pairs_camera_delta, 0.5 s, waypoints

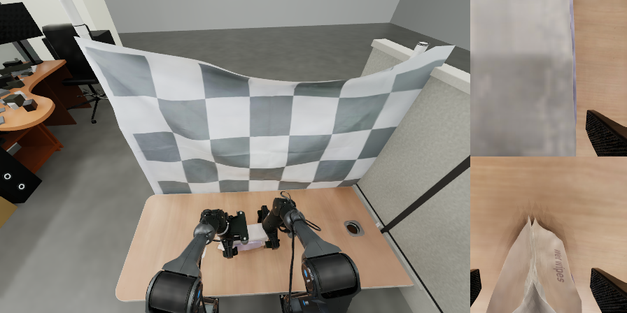R 118 318 787, -21 68 70, 16 73 -67, 99. L -8 339 774, 29 63 72, 12 72 -68, 99. Camera 857, -3 -71 -71

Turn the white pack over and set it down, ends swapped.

R: position x=+0 y=+1 z=+3 rotation rx=+0.6 ry=+0.8 rz=+0.2 grip=+1 | L: position x=+0 y=+1 z=+4 rotation rx=+0.8 ry=-0.4 rz=+0.0 grip=+1
